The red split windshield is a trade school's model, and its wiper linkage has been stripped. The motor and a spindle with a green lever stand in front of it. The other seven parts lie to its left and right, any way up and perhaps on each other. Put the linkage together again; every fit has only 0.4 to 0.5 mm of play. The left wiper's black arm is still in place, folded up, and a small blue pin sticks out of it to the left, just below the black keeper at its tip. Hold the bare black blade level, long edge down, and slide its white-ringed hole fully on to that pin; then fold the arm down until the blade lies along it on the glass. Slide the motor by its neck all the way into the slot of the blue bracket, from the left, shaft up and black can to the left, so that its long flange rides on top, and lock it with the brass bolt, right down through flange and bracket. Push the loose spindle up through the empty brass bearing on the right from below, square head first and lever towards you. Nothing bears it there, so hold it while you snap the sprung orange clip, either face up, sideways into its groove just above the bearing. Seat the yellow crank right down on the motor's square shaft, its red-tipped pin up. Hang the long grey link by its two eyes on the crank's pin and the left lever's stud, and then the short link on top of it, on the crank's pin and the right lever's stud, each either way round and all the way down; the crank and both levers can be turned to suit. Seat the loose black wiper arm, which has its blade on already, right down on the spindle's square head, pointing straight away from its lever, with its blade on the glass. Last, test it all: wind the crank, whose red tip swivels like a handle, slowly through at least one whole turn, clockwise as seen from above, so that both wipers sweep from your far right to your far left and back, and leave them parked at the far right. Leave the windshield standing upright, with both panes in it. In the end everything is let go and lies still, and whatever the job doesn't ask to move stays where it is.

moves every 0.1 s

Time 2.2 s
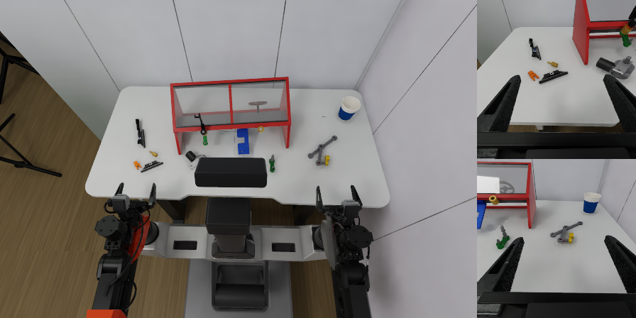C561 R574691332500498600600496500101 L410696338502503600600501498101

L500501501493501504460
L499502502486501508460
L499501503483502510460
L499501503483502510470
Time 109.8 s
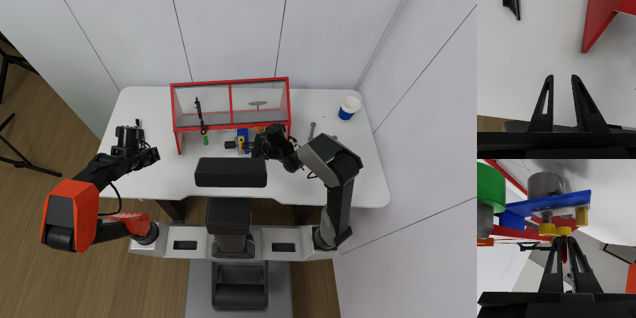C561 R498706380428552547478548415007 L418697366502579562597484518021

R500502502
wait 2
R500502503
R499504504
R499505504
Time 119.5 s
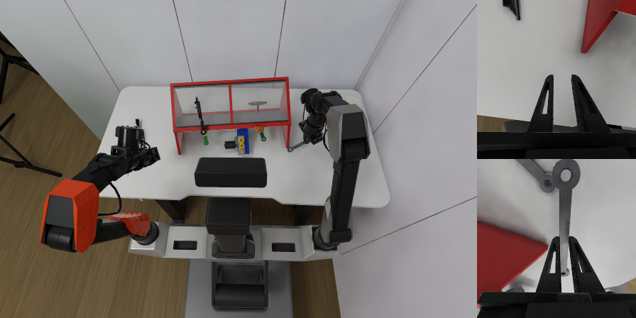C561 R560712388502600508545507411010 L418697366502579562597484518021

R464484490506504502491
R464484488506504503491
R464484487506505503491
R465484485505505503491
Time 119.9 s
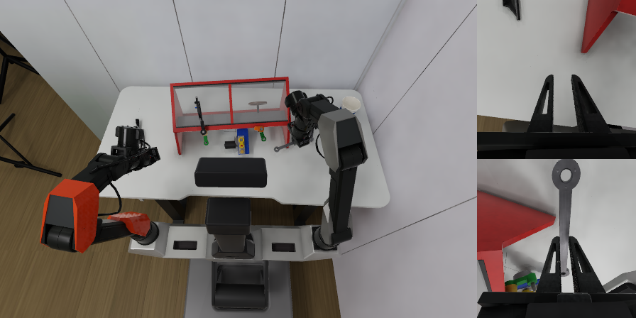C561 R547707383500599514536513408010 L418697366502579562597484518021

R465484486506504504491
R464484488506505504491
R464484488506505504491
R462485490506505504491
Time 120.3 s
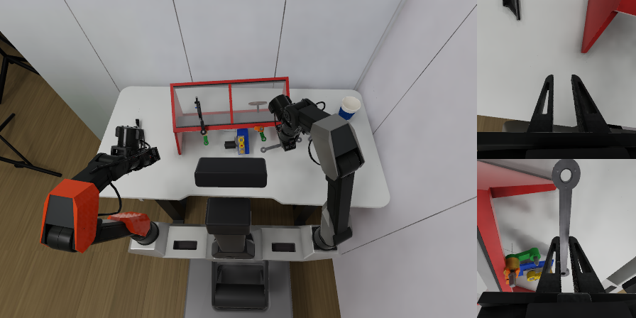C561 R534704379498598520526520406010 L418697366502579562597484518021

R461485493506505504491
R461486495506505504491
R461487497506505503491
R461489498505505503491
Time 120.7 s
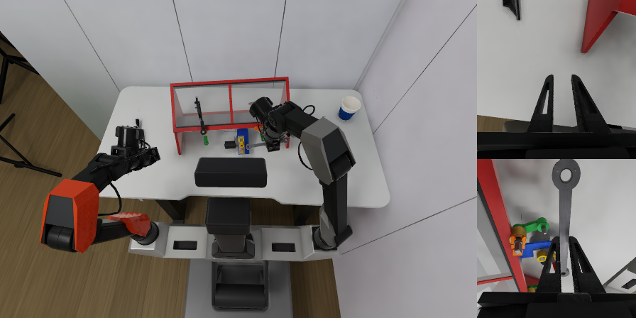C561 R522700378497596528517528405010 L418697366502579562597484518021

R460489499505504503491
R460490500506504503491
R459492501507505503491
R460493501506505502491
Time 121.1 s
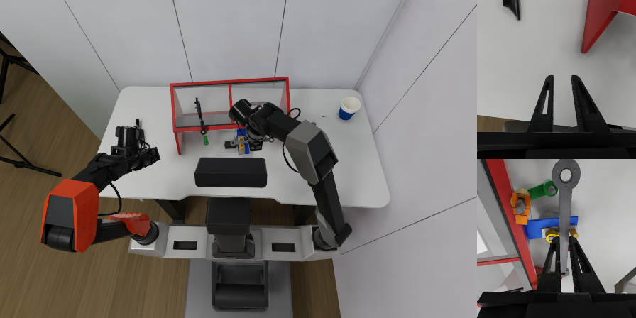C561 R506697380498593536506536407010 L418697366502579562597484518021

R460495499506504503491
R458495497507504504491
R460496495506504503491
R474496496504502502491
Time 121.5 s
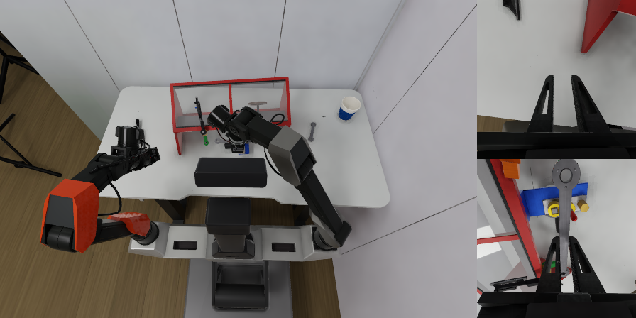C561 R492697379499590543499543410010 L418697366502579562597484518021

R479498495504502503491
R481497494504503504491
R478496494504502504491
R480497494503501503491
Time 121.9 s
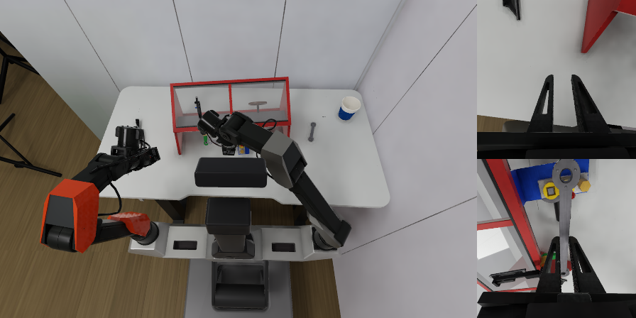C561 R486697379498588547494547412010 L418697366502579562597484518021

R485498495502501502491
R488497495502501502491
R490496496502501502491
R493498499
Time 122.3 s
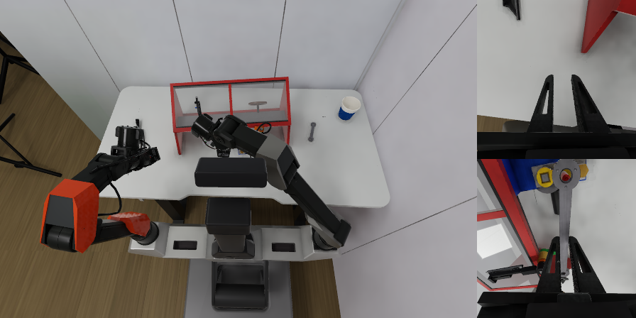C561 R482698378498587549492549413010 L418697366502579562597484518021

R496500501
R499502503
R499501503
hold
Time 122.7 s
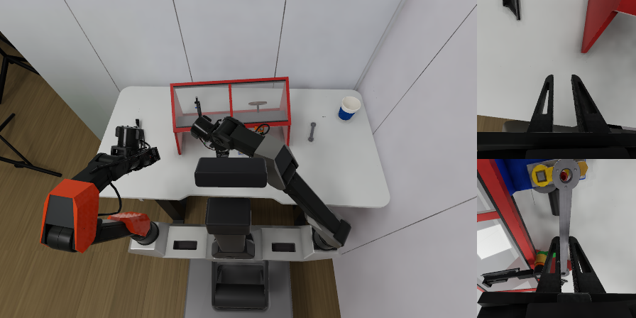C561 R481701378498587549492548413010 L418697366502579562597484518021

R500495500
R499495500
R499495500
R500496500
R500497500
R500498500
